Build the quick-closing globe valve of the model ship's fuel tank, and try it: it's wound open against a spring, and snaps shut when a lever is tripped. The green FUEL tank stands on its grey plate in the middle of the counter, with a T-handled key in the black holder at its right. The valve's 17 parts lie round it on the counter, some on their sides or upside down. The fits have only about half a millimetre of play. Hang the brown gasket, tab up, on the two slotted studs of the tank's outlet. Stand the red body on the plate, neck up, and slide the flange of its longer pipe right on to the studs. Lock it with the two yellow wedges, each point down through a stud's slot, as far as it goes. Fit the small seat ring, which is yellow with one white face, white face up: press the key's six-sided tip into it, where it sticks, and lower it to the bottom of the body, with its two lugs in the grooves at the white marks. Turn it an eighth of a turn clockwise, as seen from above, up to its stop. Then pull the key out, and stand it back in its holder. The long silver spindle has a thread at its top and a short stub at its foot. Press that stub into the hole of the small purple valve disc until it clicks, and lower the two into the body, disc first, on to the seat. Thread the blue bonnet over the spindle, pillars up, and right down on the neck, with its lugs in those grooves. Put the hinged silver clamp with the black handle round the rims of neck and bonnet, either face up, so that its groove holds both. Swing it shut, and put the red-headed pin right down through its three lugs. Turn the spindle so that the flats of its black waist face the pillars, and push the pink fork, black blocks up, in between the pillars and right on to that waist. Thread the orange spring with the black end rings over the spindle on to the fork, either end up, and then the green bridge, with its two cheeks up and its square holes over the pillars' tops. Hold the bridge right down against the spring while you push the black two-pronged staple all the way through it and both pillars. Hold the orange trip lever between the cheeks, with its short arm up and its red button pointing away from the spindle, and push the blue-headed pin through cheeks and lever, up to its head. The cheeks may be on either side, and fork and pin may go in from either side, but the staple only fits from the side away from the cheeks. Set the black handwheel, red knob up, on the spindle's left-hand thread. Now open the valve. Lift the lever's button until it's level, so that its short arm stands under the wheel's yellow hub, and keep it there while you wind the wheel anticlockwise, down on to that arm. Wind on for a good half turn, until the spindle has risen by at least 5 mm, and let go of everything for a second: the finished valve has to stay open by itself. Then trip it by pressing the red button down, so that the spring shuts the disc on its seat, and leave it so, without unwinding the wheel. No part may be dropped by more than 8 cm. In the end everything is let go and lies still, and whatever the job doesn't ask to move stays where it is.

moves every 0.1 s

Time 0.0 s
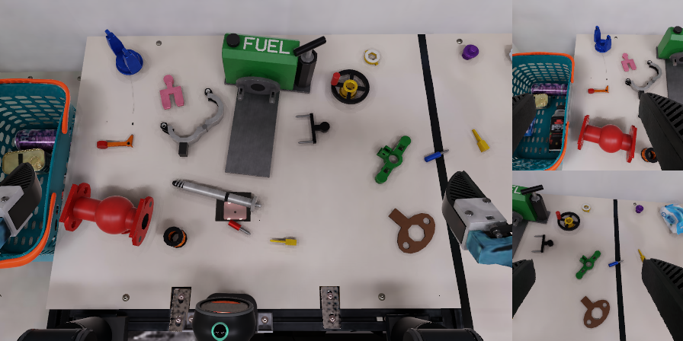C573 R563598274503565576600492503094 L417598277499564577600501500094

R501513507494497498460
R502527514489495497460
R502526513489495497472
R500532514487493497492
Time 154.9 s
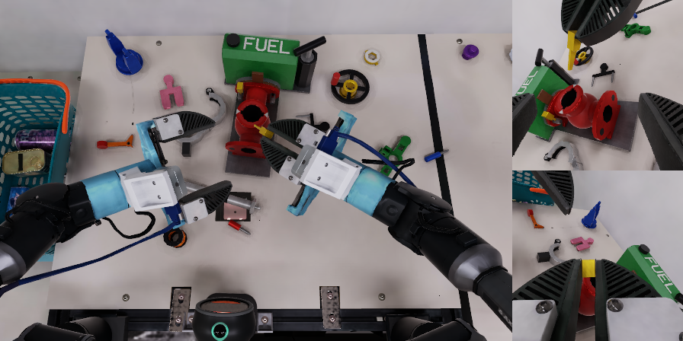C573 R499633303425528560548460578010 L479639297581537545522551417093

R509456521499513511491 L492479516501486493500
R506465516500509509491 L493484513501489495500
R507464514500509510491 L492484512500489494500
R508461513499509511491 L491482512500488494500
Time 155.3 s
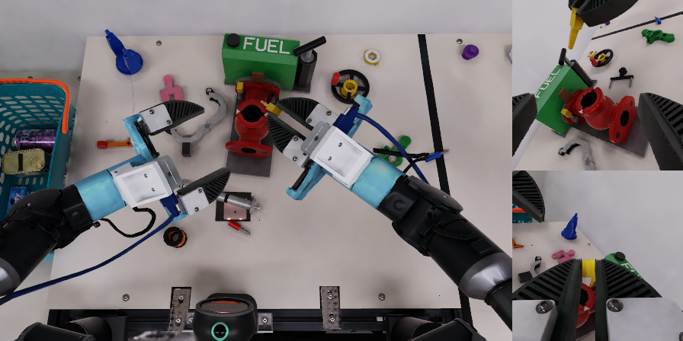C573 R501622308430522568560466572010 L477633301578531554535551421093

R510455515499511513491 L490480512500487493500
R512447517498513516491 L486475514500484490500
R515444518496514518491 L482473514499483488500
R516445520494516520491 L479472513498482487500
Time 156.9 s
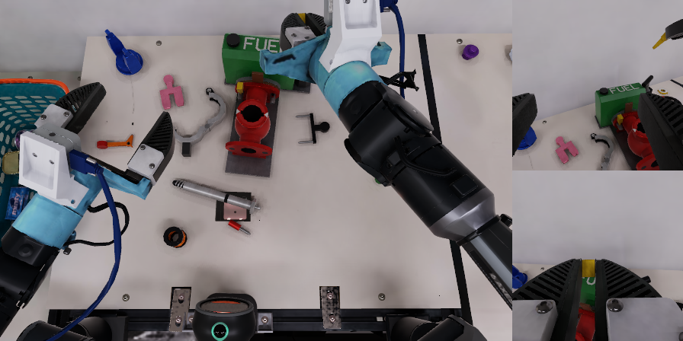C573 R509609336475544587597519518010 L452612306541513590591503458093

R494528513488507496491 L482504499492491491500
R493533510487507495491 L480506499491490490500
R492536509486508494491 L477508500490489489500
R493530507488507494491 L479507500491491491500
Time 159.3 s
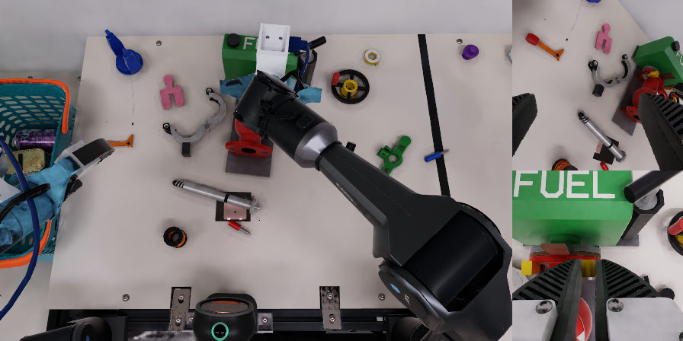C573 R502653335508581558599499488011 L430636291528569567571438534093

L521490492494506485500
L518489495496506488500
L515489497498506491500
L514488498499506492500
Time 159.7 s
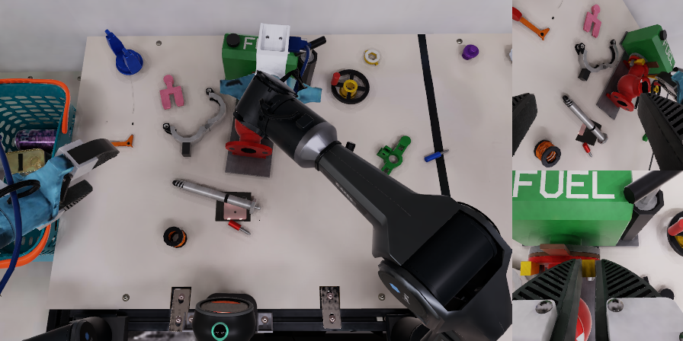C573 R502653336508581558599498488011 L434634290538568563564432535093

L513488498500506493500
L512489498500505493500
L512489498500505493500
L512489498500505493500
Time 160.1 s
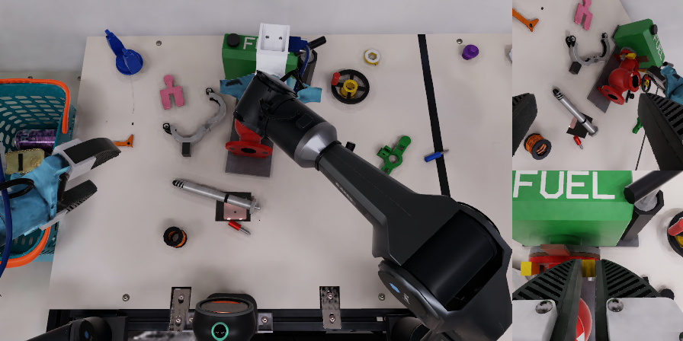C573 R502653336508581558599499488011 L436632289544566561560428534093

L510491499500505495500
L508493500500504497500
L506494500500504498500
L506495500500503498500
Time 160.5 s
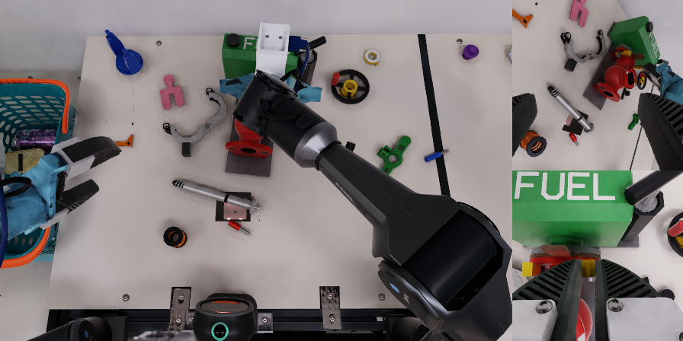C573 R502653336508581558599499488011 L437631289546565561559427534093

L506495500500503498500
L505496500500503499500
L504496500501503499500
L503498499
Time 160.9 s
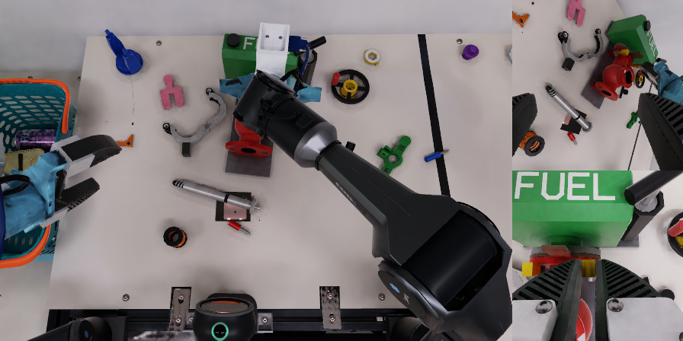C573 R502653336508581558599499488011 L437630289548564560559426532093

L502499499
hold
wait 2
R500503500
R500506500
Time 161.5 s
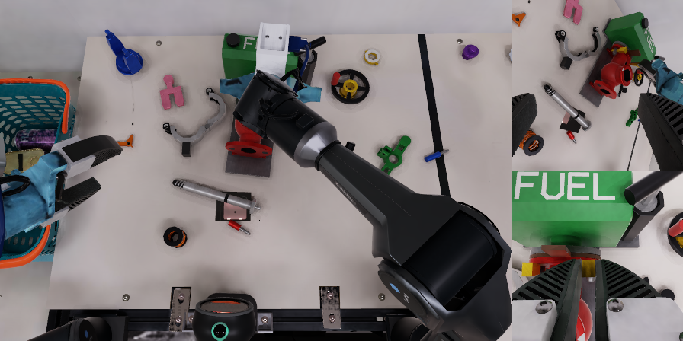C573 R502653336508581558599499488011 L438630289548564560559426531093

R500509500
R500508500
R500507500
R500505500
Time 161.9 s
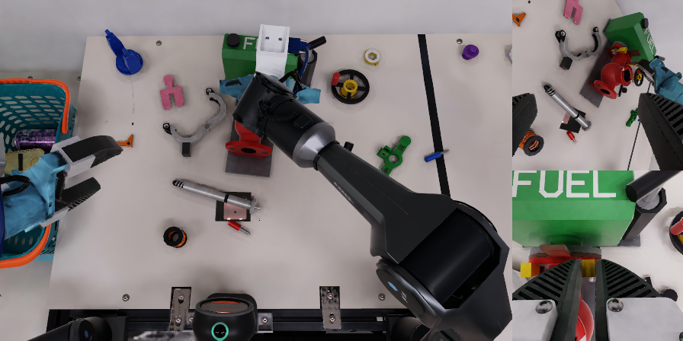C573 R501654336508581558599499488011 L438630289548564560559426531093

R501504499
R500504500
R500504500
R501503499
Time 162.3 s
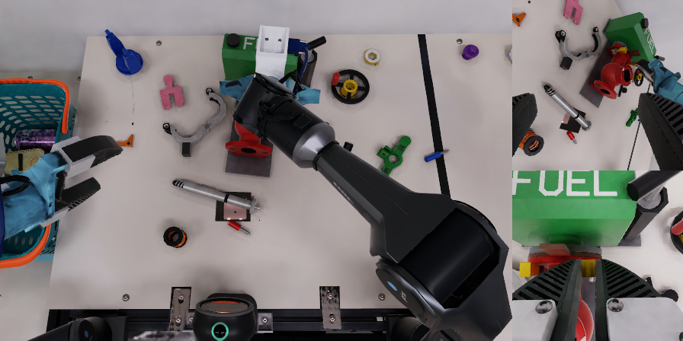C573 R501655336508581558599499488011 L438629289548564560559426531093

R501502499
hold
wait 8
R501501500
R501503500
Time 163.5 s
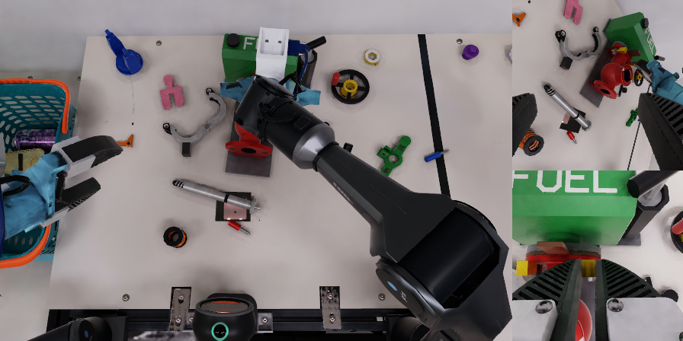C573 R502656336508581558599498489011 L438630289548564560559426531093

R501505500
R501505501499500500491
R501504501
R501503501
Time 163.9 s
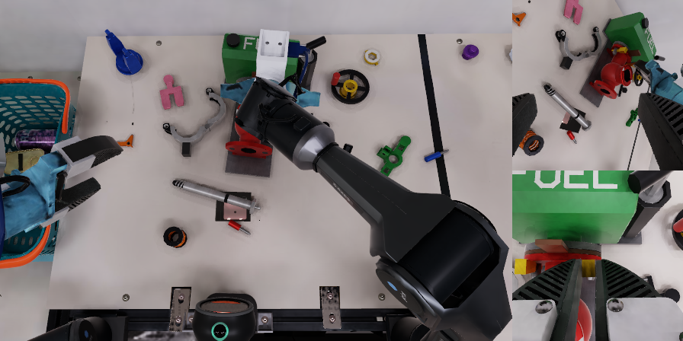C573 R502656335508581558599499488011 L438630289548564560559426531093

R501503501
R501503501
R501502501
R501502501
R501502501
R501501501
hold
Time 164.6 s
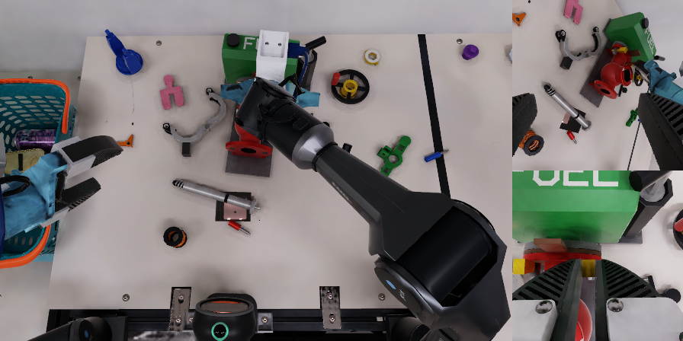C573 R502657336508581558599499488011 L438630289548564560559426531093

hold
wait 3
R501502501
R500506501
R500508501
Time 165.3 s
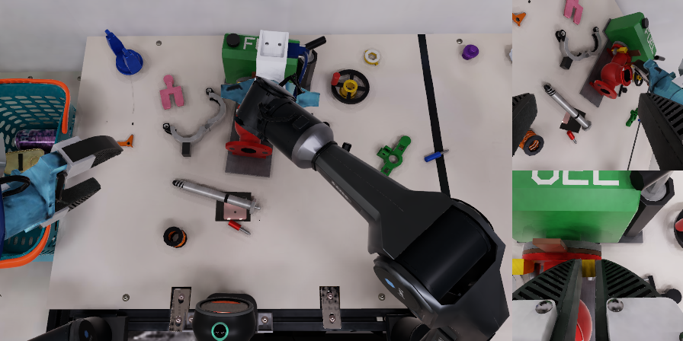C573 R502658336508582557599499489011 L438630289548564560559426531093

R500510501
R500508501
R500508501
R500510500
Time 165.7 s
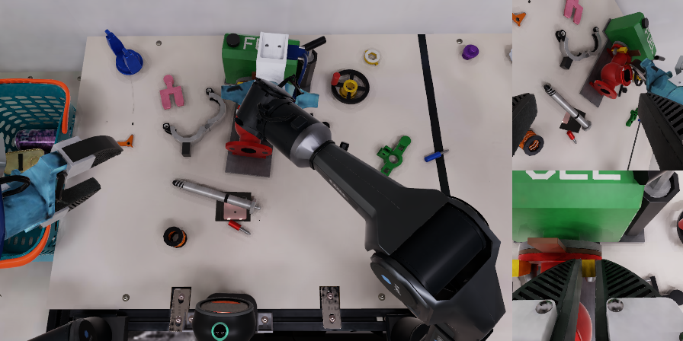C573 R502660336508582557599499488011 L438630289548564560559426531093

R500508500
R500510500
R500512501
R500511501
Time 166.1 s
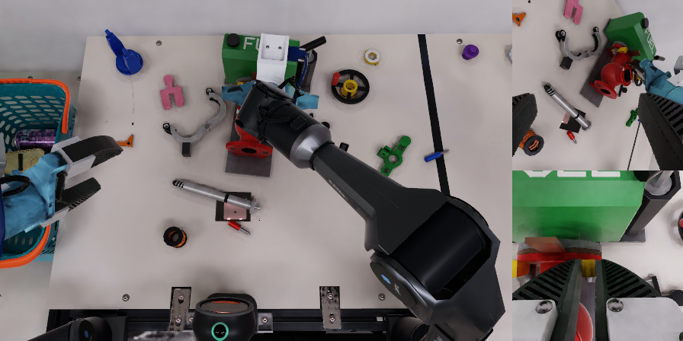C573 R502660336508582557599499487011 L438630289548564560559426531093

R500510500
R500510500
R500510500
R500510500
R500510500
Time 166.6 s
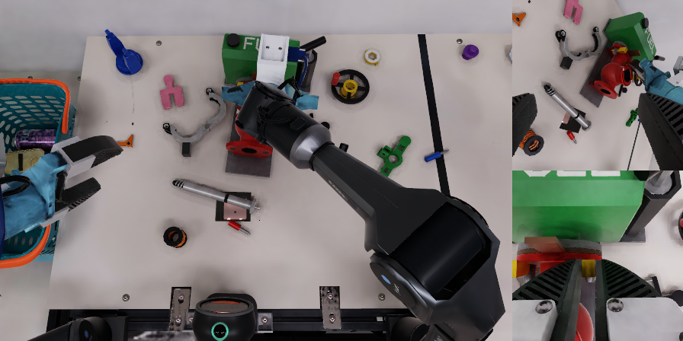C573 R502660336508581558599499487011 L438630289548564560559426531093

R500509500
R500509500
R500509500
R500509500
R500509500
R500509500
R500509500
R500509500
R500504500499499500524
R500500499499499500524
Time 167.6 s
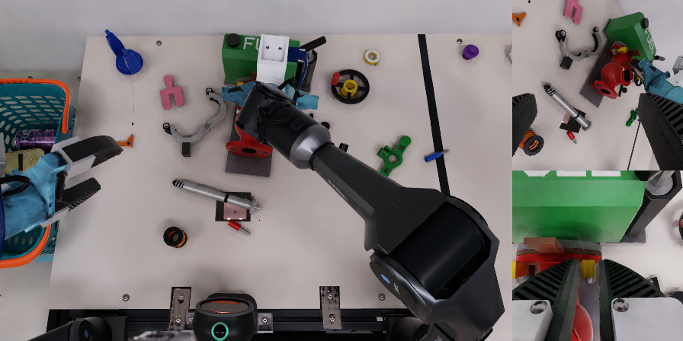C573 R502661337508581558599499488023 L438630289548564560559426531093

R500500499499499499518
R498497498
R497497497
R497497498
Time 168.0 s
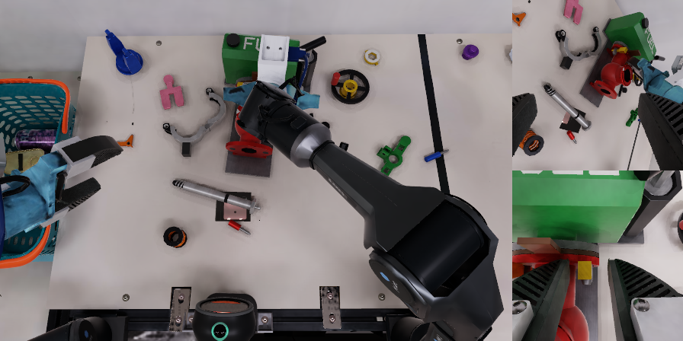C573 R502662337509582557599498488033 L438630289548564560559426531093

R497497498
R497497498
R497497498
R497497498
R498497499
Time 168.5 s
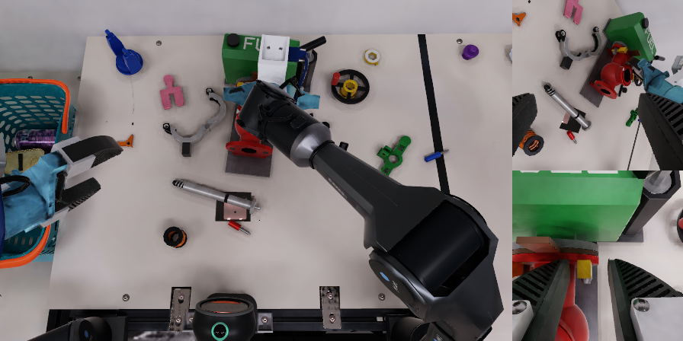C573 R503661336509582557599498488033 L438630289548564560559426531093

R498498500
R499498500
R499498500
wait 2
R498493494
R497486489
R497481486
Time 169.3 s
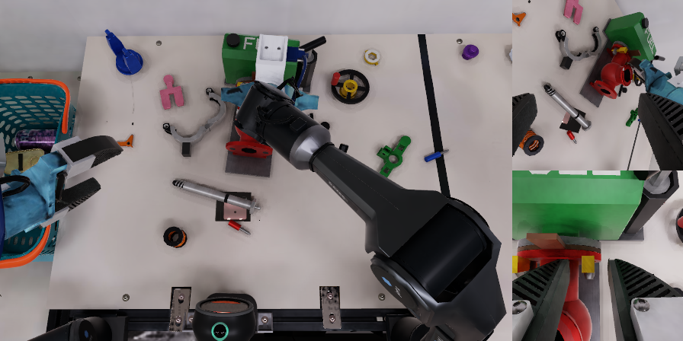C573 R501659335508582557599498488033 L438630289548564560559426531093

R499479485500499500500
R501487489
R502494494
R503501496
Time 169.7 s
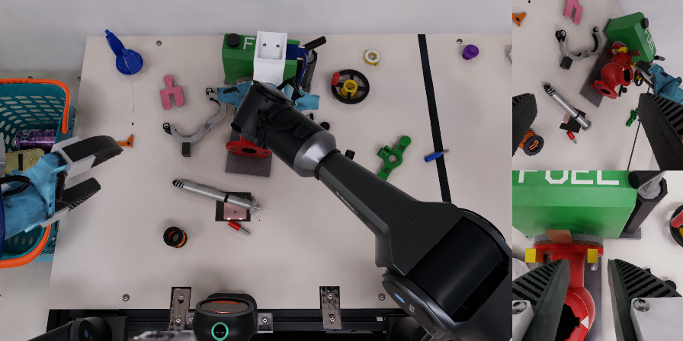C573 R500653332507581558599499489033 L438630289548564560559426531093

R503503497
R503503497
R503503497
R503503498
R502501499
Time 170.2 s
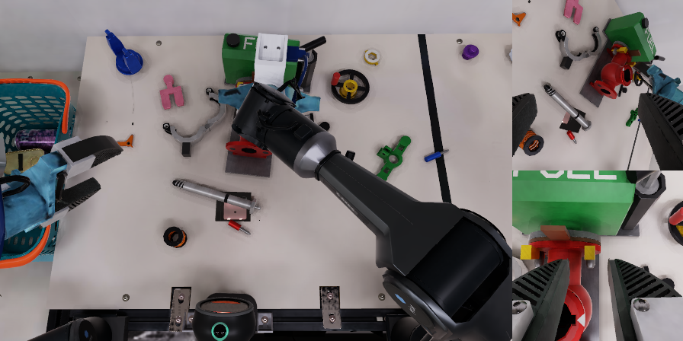C573 R501654332508582557599498489033 L438630289548564560559426531093

hold
hold
R502494499499499500540
R504489499499498501540
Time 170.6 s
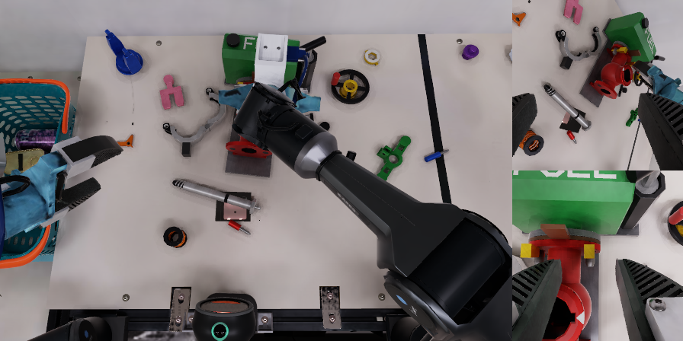C573 R501654331507582557600498490057 L438630289548564560559426531093

R507479502499494502536
R511471507500491503517
R516463514501487503506
R517457518503484504500
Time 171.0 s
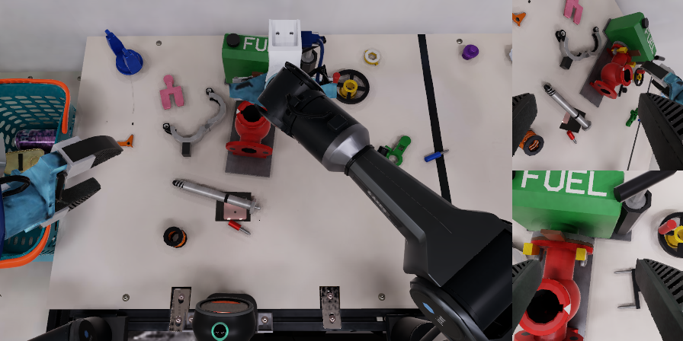C573 R505646332500584555600499501083 L438630289548564560559426531093

R517458521505482504500
R516461521507481503500
R516472521507482501500
R517481521506482500500
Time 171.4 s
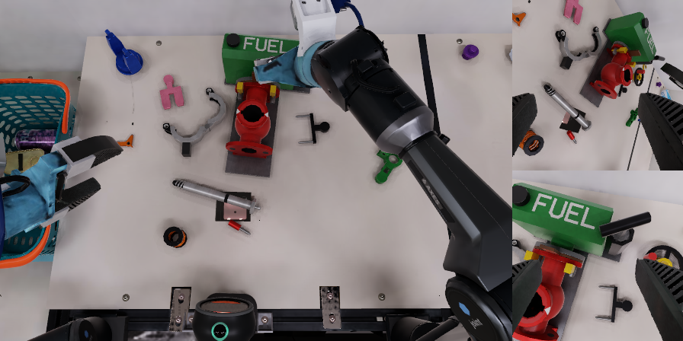C573 R512637337487582555598501521083 L438630289548564560559426531093

R517491521505483500500
R516496520505485500500
R513498518505488500500
R510500515504491500500
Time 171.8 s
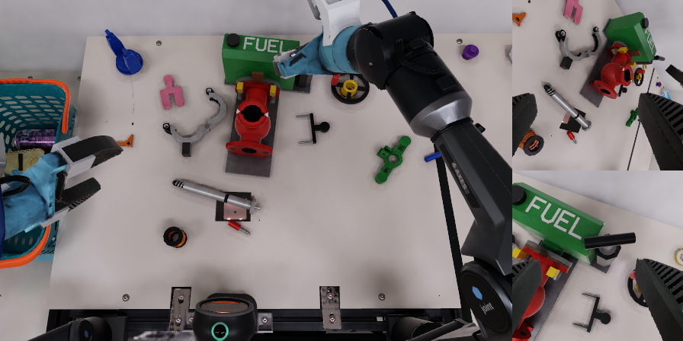C573 R517635341478581555593500537083 L438630289548564560559426531093

R509502513503493500500
R508504512502495500500
R508505512502496500500
R508506512502496500500
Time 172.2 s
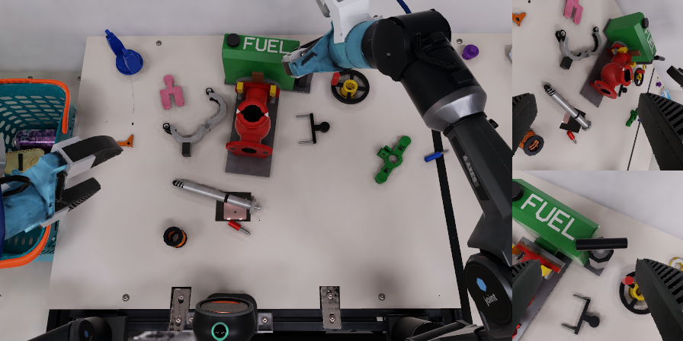C573 R520636343475580554590498544083 L438630289548564560559426531093

R508505512503497500500
R507505511503497500500
R505504509
R503504508
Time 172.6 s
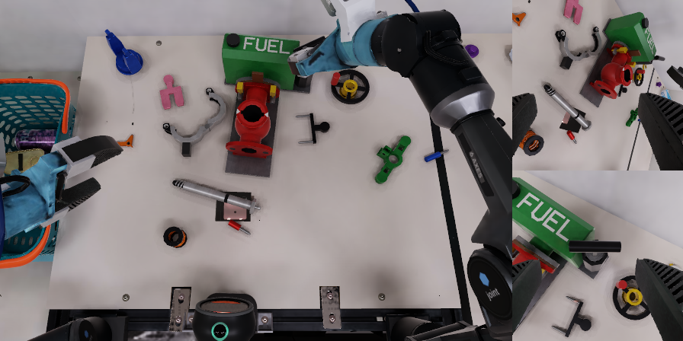C573 R522636344473579555588497548083 L438630289548564560559426531093

R502504507
R502504507
R502504507
R502504507
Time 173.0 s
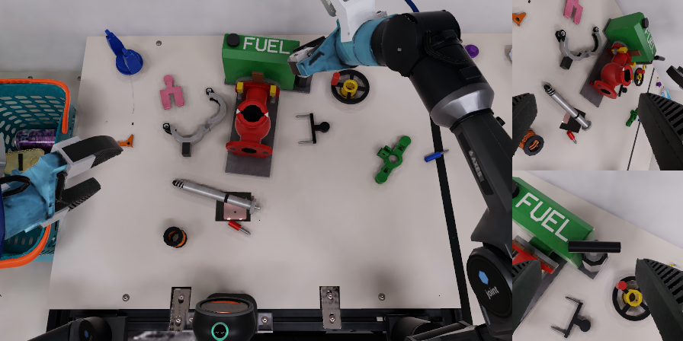C573 R522637344473579555588497548083 L438630289548564560559426531093

R502503506
R501501504
R500499502
hold
